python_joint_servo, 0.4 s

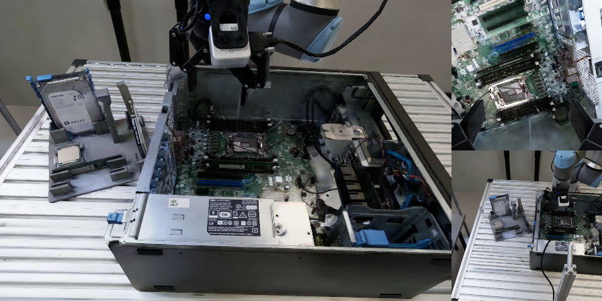R joints 56 -101 119 -104 -92 -12, 383 -106 208, -7 2 -100, -37 -93 1, 88. Camera 763 -112 477, -69 5 -72, 2 100 5
arm.servo_j([0.977, -1.761, 2.072, -1.824, -1.598, -0.209])
arm.gripper.move(0.088)

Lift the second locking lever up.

arm.servo_j([0.991, -1.785, 2.224, -1.981, -1.586, 0.361])
